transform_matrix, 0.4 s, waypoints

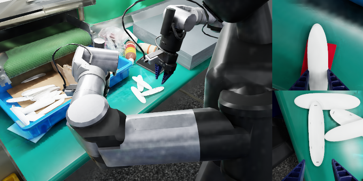R 290 -218 61, 16 23 -96, 81 -58 -1, 43. L 446 83 35, 21 2 -98, 13 -99 0, 29. Camera 88 496 625, 31 -69 -65, -91 -41 0
right matrix: 0.562 0.812 0.155 0.290 0.779 -0.583 0.232 -0.218 0.279 -0.009 -0.960 0.061; gripper: 0.043
left matrix: 0.970 0.126 0.208 0.446 0.124 -0.992 0.021 0.083 0.209 0.005 -0.978 0.035; gripper: 0.029

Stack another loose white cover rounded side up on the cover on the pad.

right matrix: 0.559 0.814 0.156 0.295 0.782 -0.580 0.227 -0.209 0.275 -0.005 -0.961 0.058; gripper: 0.044
left matrix: 0.970 0.130 0.207 0.446 0.128 -0.991 0.025 0.084 0.208 0.002 -0.978 0.033; gripper: 0.018
